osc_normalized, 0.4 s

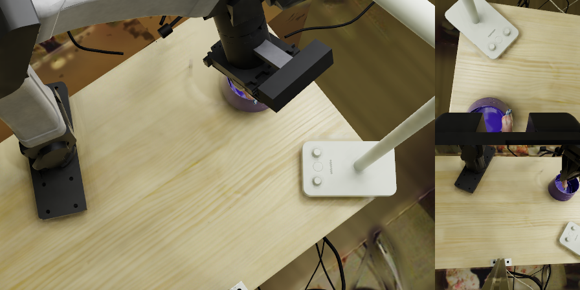R 286 23 82, 16 -39 -91, -87 -49 6, 11. Camera 197 -228 853, 5 21 -98, 98 -21 0

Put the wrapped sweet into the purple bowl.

[0.005, 0.014, -0.077, 0.012, 0.004, 0.010, 1.00]
